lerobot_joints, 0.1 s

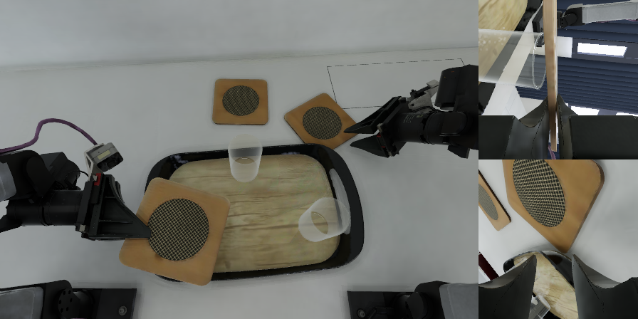R joints -9 98 51 -15 -32 43, 358 -258 64, 49 45 -75, -51 -55 -66, 38. L joints 7 86 34 -68 80 31, 132 163 148, 4 -99 -16, 0 -16 99, 6. Camera 72 1 576, 40 1 -92, 1 -100 -1
{"right_j1.pos": -9.4, "right_j2.pos": 98.0, "right_j3.pos": 51.4, "right_j4.pos": -14.7, "right_j5.pos": -31.5, "right_j6.pos": 42.9, "right_grip.pos": 43, "left_j1.pos": 7.4, "left_j2.pos": 85.7, "left_j3.pos": 33.9, "left_j4.pos": -67.8, "left_j5.pos": 79.6, "left_j6.pos": 30.6, "left_grip.pos": 7}

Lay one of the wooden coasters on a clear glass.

{"right_j1.pos": -9.4, "right_j2.pos": 98.0, "right_j3.pos": 51.4, "right_j4.pos": -14.7, "right_j5.pos": -31.5, "right_j6.pos": 42.9, "right_grip.pos": 44, "left_j1.pos": 7.4, "left_j2.pos": 85.7, "left_j3.pos": 34.1, "left_j4.pos": -67.7, "left_j5.pos": 77.4, "left_j6.pos": 30.0, "left_grip.pos": 0}
